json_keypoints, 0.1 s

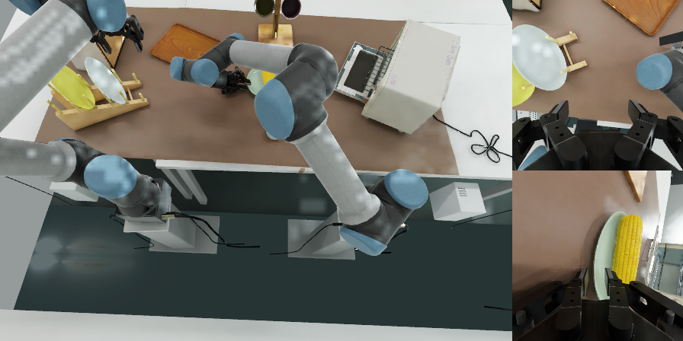R 485 67 30, 28 -78 -56, 19 -53 83, 24. L 359 407 312, 0 0 -100, 14 -99 0, 80. Camera -242 6 897, 37 0 -93, 4 -100 2
{"right": {"points": [451.6, 160.8, 97.8, 480.5, 79.0, 12.0, 488.9, 55.7, 48.3]}, "left": {"points": [358.6, 406.7, 431.7, 366.0, 357.9, 311.6, 352.2, 456.6, 311.9]}}

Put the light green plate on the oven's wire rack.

{"right": {"points": [457.2, 150.2, 100.9, 486.7, 68.8, 14.9, 494.9, 45.2, 51.5]}, "left": {"points": [358.5, 406.8, 432.0, 366.1, 358.0, 311.9, 352.3, 456.6, 312.2]}}
